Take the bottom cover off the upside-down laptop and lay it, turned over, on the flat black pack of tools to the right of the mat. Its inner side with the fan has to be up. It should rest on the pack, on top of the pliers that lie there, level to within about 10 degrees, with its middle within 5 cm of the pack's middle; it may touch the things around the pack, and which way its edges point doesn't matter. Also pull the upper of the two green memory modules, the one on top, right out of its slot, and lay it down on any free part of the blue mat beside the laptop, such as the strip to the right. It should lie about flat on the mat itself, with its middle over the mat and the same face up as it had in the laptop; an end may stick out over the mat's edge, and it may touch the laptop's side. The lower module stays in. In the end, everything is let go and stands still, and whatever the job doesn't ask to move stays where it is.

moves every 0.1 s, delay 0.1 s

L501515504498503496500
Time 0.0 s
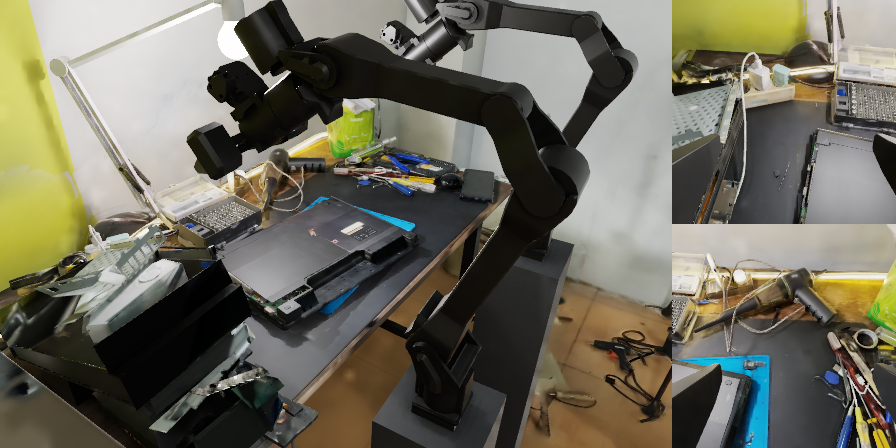C532 R521586515436567538553502585086 L459580417433562540551501586086

L506552511495510487500
L518591516493517476500
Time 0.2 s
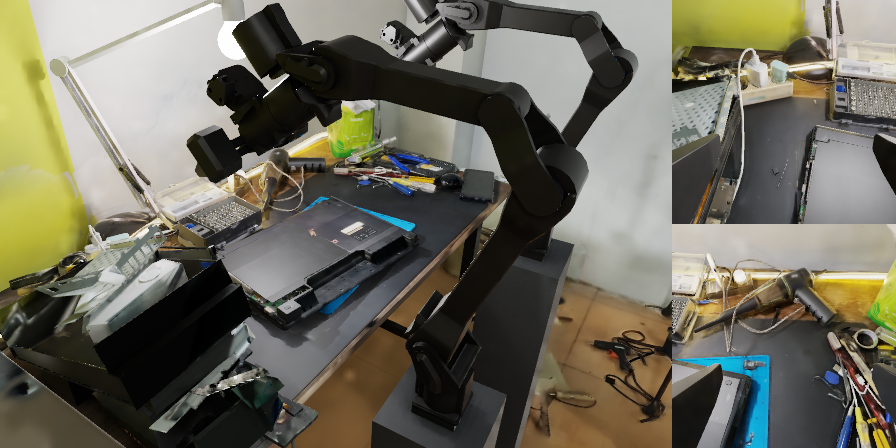C532 R521586515436567538553502585086 L460588419439568541555499583086

L532609514493520469500
L539597508496518470500
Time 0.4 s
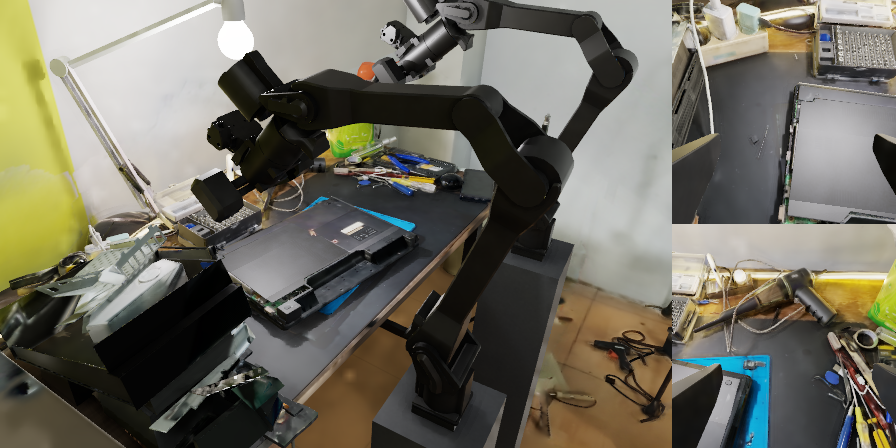C532 R521586515436567538553502585086 L466611422462581545565490575086

L532562502498512480500
L515525500500505492500
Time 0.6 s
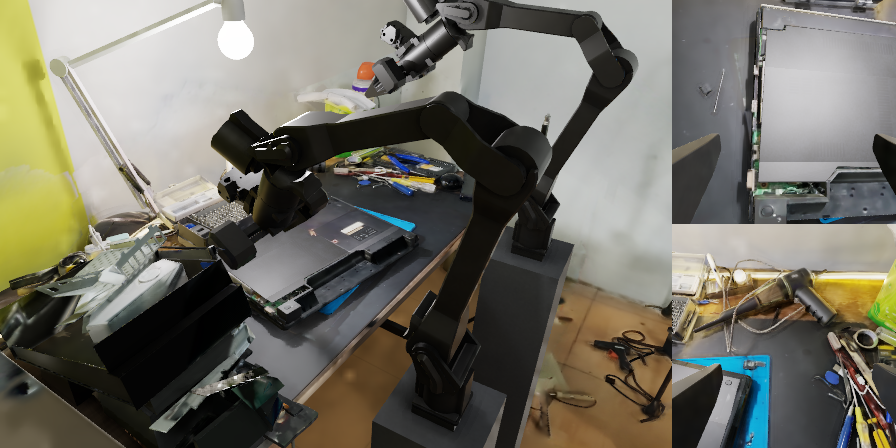C532 R521586515436567538553502585086 L474625422480586547569479569086

L503504500
hold
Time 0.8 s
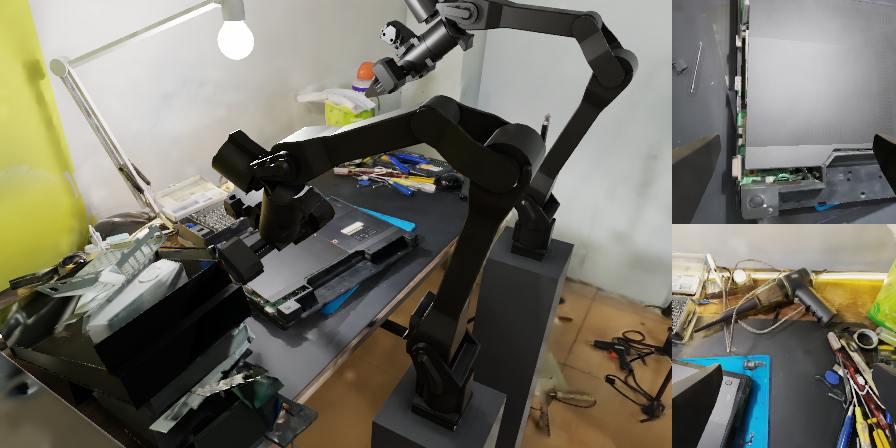C532 R521586515436567538553502585086 L475626422481586547570478568086

hold
hold
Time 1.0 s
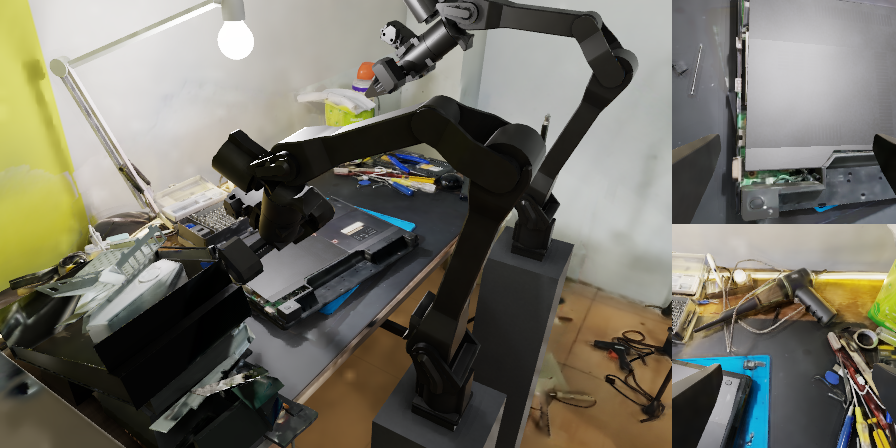C532 R521586515436567538553502585086 L475626422481586547570478568086

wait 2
L499506503
L499511505500499500500
L500514505
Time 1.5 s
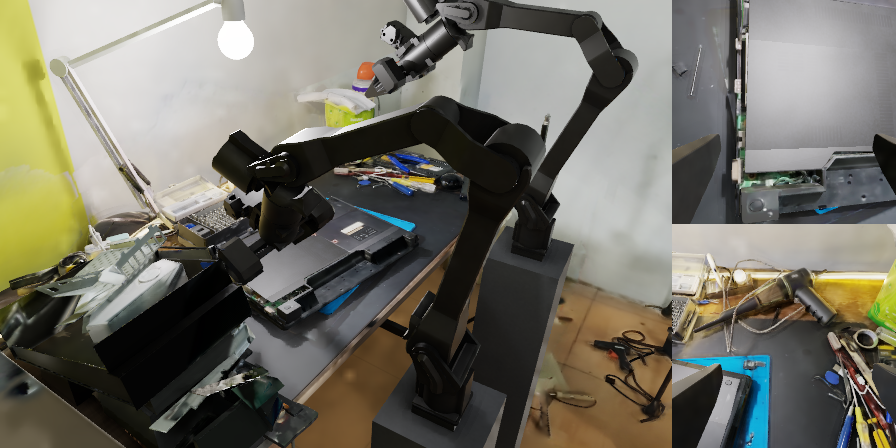C532 R521586515436567538553502585086 L474627423481586547570478568086

L500515505499498500500
L499514505
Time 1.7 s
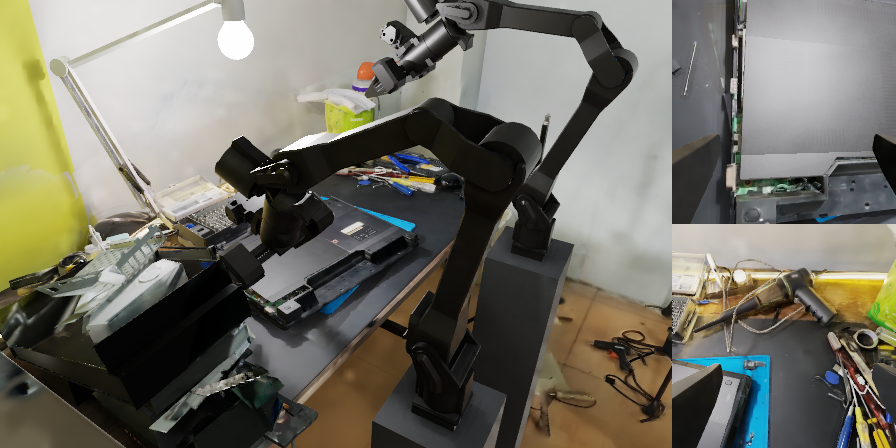C532 R521586515436567538553502585086 L474630424481586547569478569086

L500512505
L498513503
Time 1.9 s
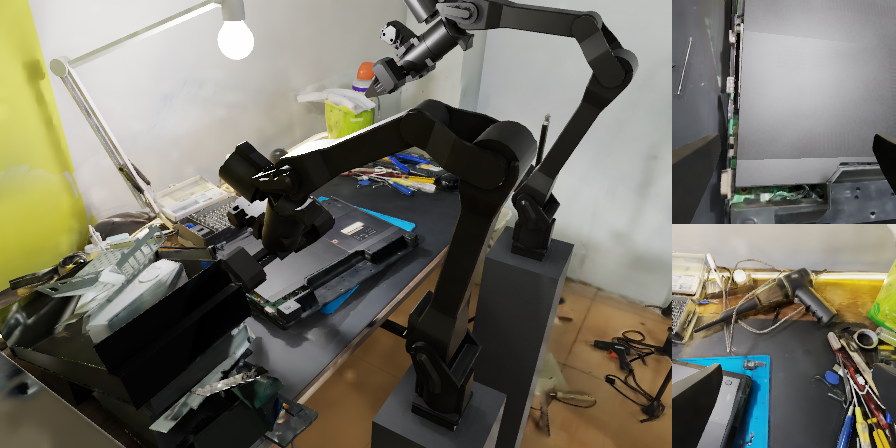C532 R521586515436567538553502585086 L474633425480587546569479570086

L498515502
L498512502
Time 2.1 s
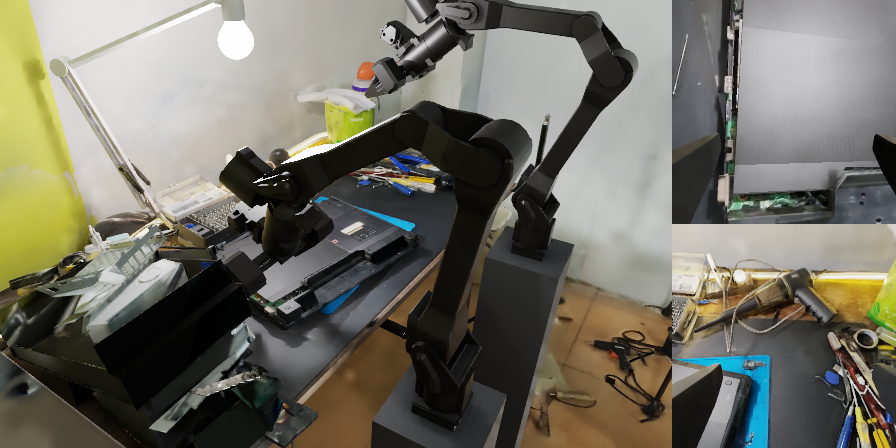C532 R521586515436567538553502585086 L474636425480587546569479570086

L499510501
L499510501
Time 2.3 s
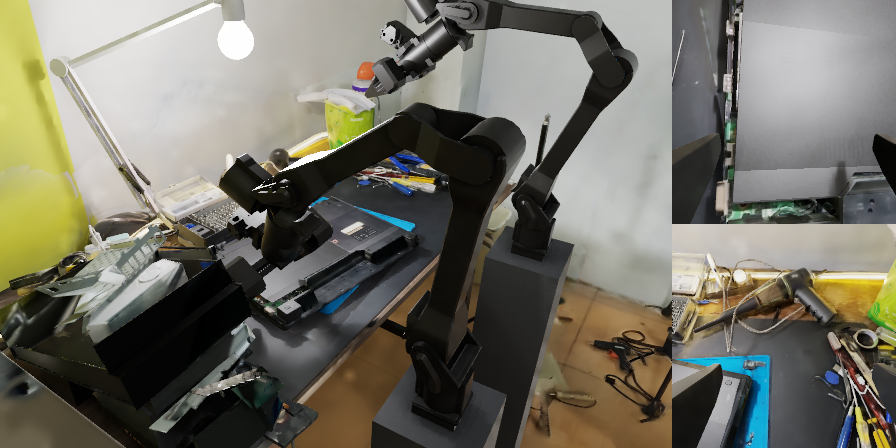C532 R521586515436567538553502585086 L474638426480587546569479570086

L500510501
L501508501
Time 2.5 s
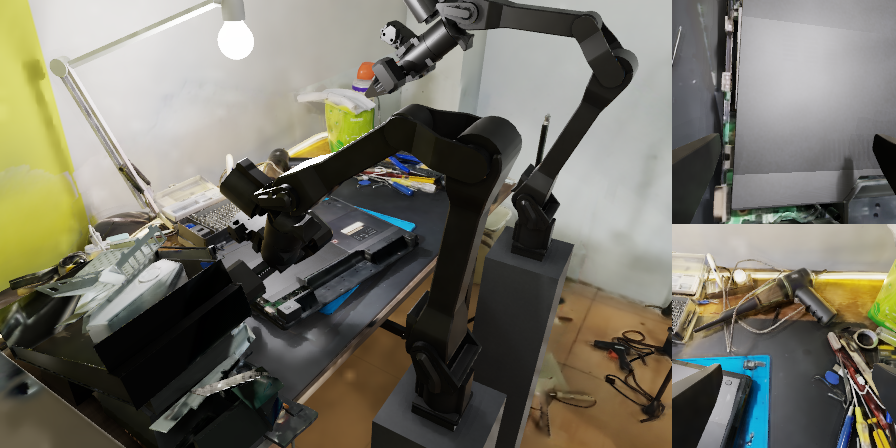C532 R521586515436567538553502585086 L474639426480587546569479570086

L502505502
L503503503
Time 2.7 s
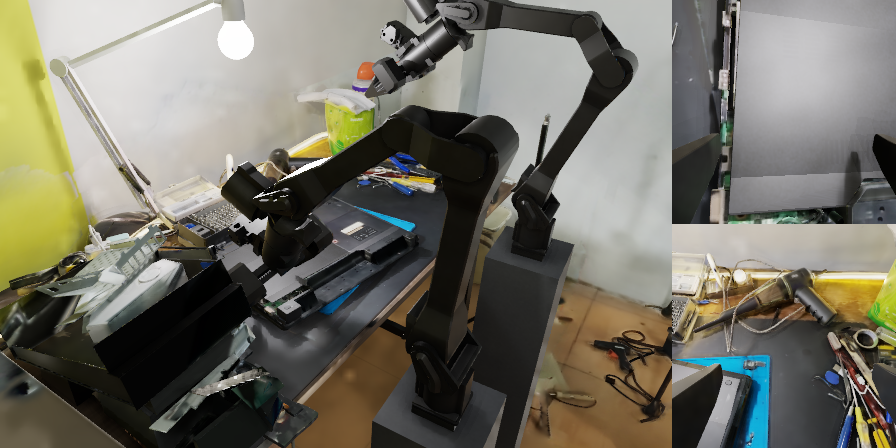C532 R521586515436567538553502585086 L474641426480587546569479570086

L503501503
L503500503
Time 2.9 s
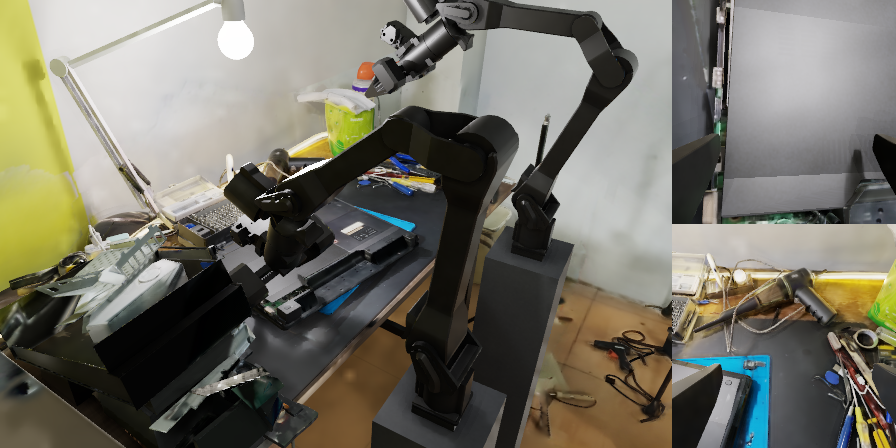C532 R521586515436567538553502585086 L475641427480587546569479570086

L502499501
L500497500
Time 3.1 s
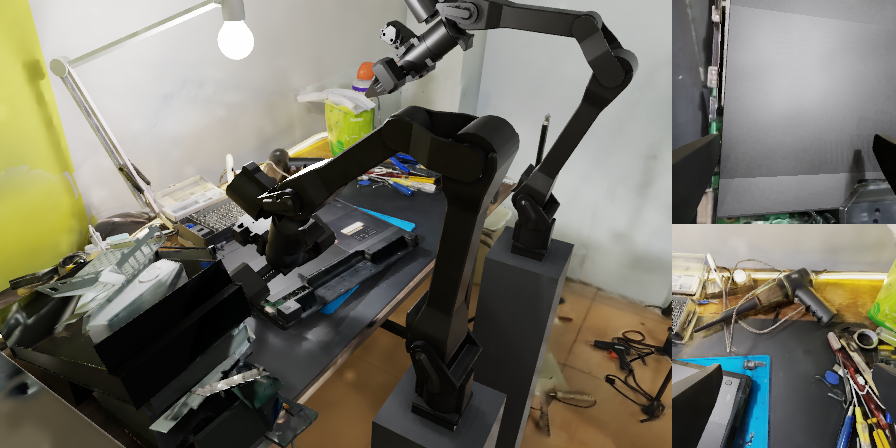C532 R521586515436567538553502585086 L475641427480587545569479570086

L500493500
L500489501
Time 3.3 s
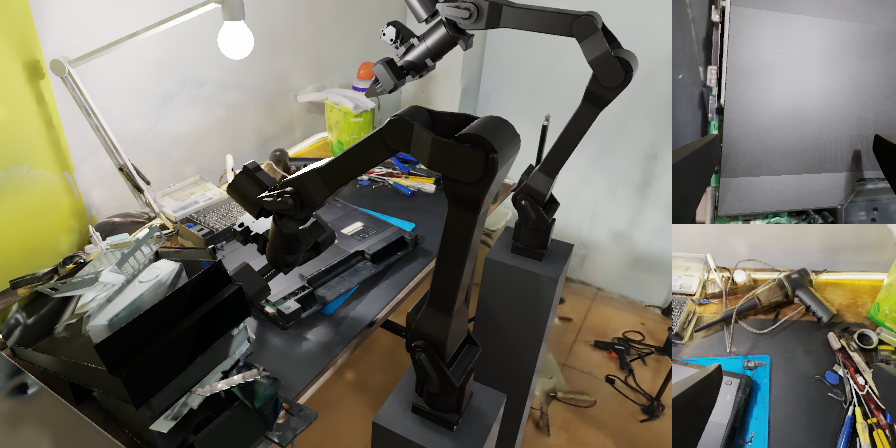C532 R521586515436567538553502585086 L475640427480587545568479570086

L501484501
L501479502
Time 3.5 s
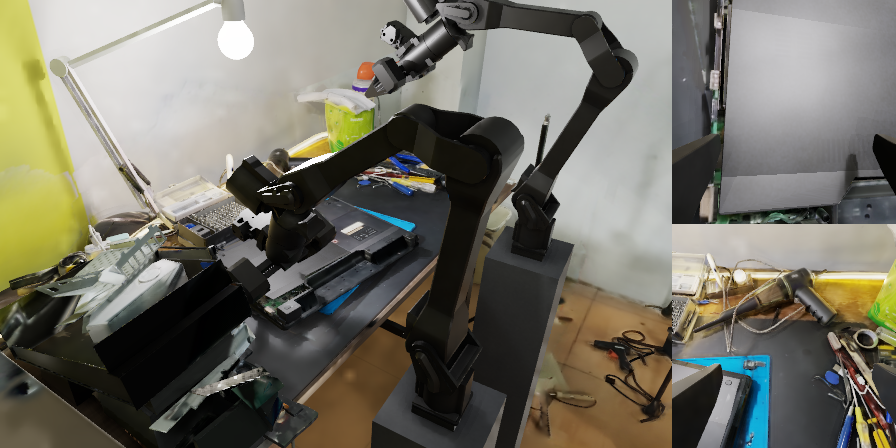C532 R521586515436567538553502585086 L475638427480587545568480570086

L503474504501500499500
L504471505
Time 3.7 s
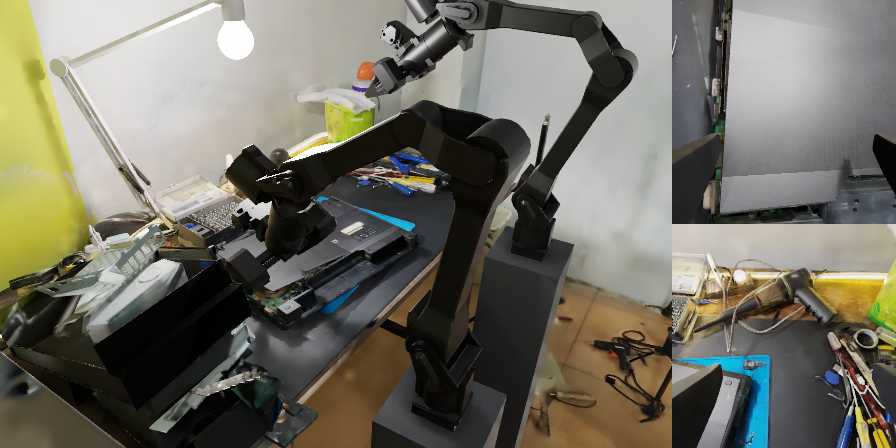C532 R521586515436567538553502585086 L475634428480587545568480570086

L506468506503500497500
L508467508505500495500
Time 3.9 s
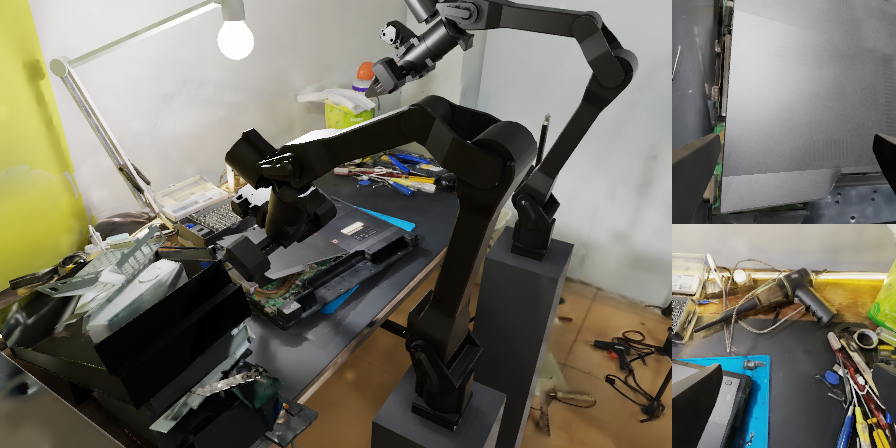C532 R521586515436567538553502585086 L476628428480587546568478570086

L508468509506500494488
L509471509506500494488
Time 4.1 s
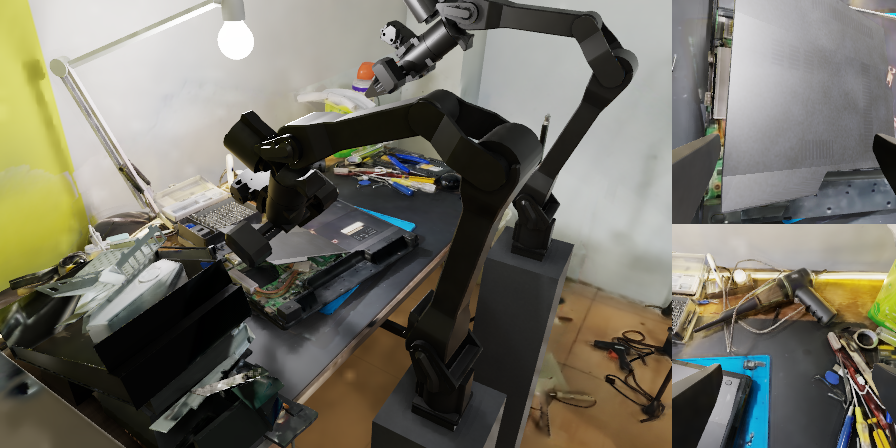C532 R521586515436567538553502585086 L477620430483586549566473570079

L509474510506501495479
L512477512505502495488
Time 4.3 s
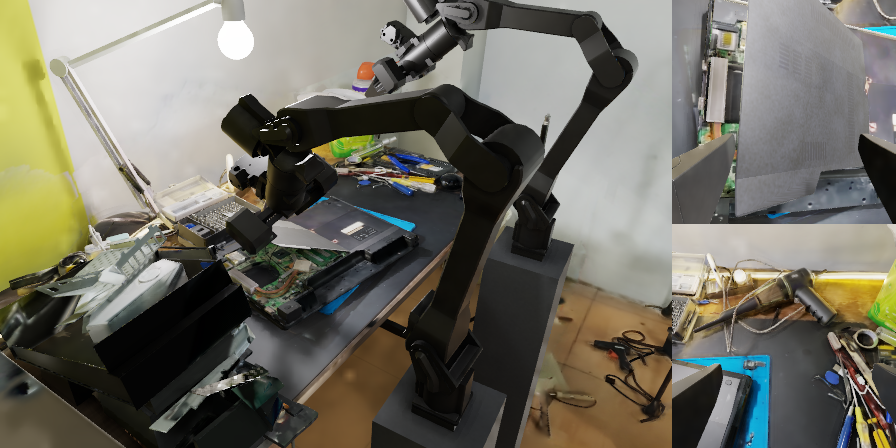C532 R521586515436567538553502585086 L478614431485584552565469569068

L512481512504501496474
L513482512504500496492
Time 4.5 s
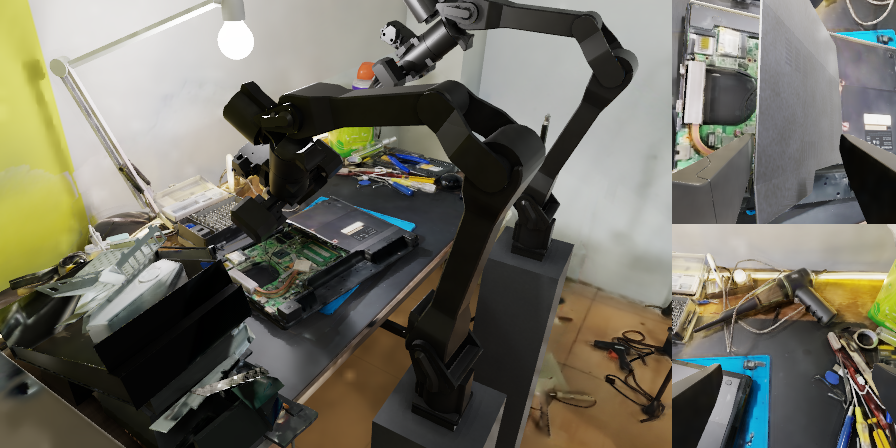C532 R521586515436567538553502585086 L481610435490583555565464567051

L511487511503500497474
L512488512503500497491
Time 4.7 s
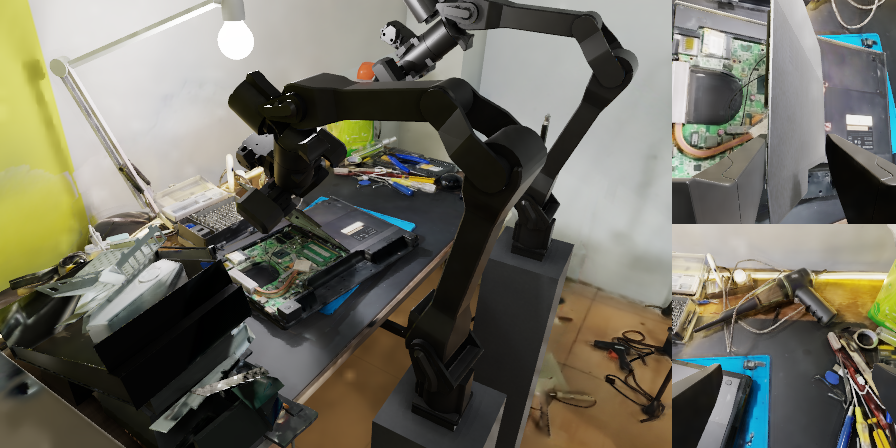C532 R521586515436567538553502585086 L483608436491582556564461567033

L508493508502500498477
L505496505501500499494
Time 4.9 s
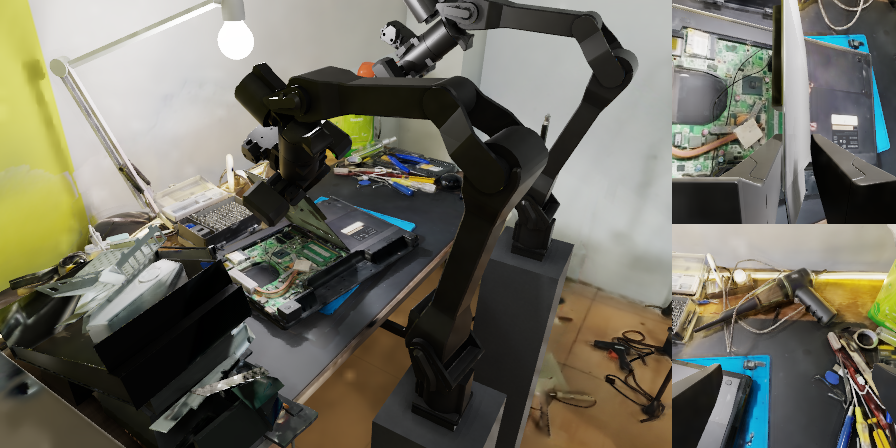C532 R521586515436567538553502585086 L485606438492581558563459566017

L502497503501500499492
L503497503501500500505
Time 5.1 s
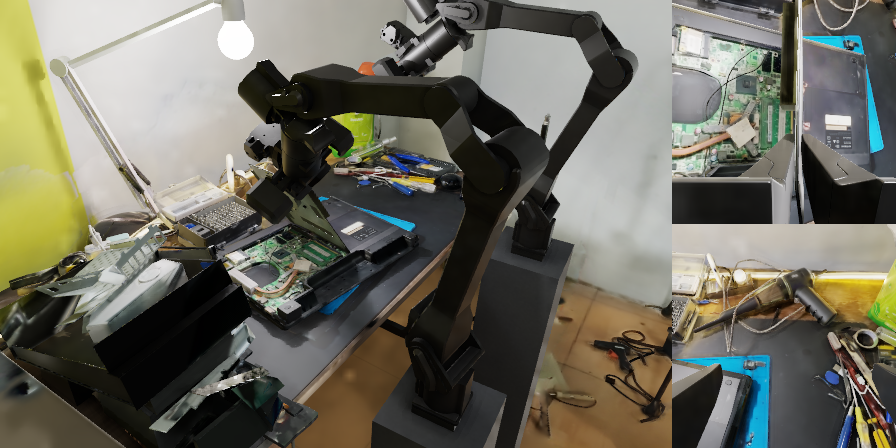C532 R521586515436567538553502585086 L486605439493581558563458566007

L503497503
L503498503500500499500
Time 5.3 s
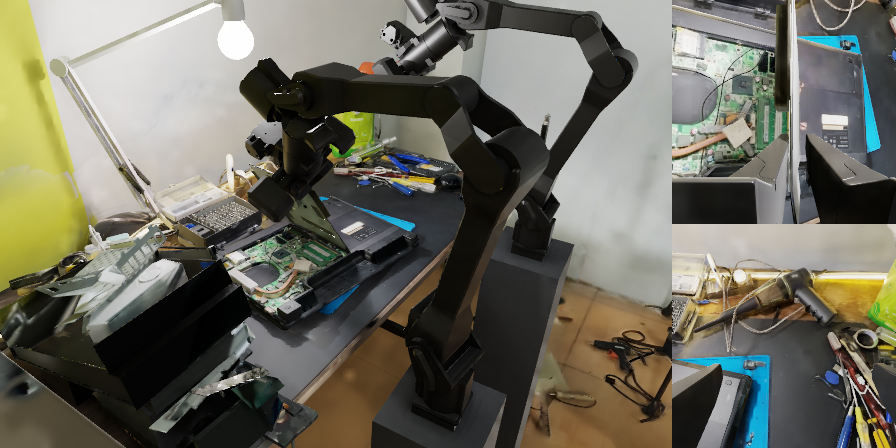C532 R521586515436567538553502585086 L486605440493581559563458565009

L502498503501500499492
L502498503501500499492
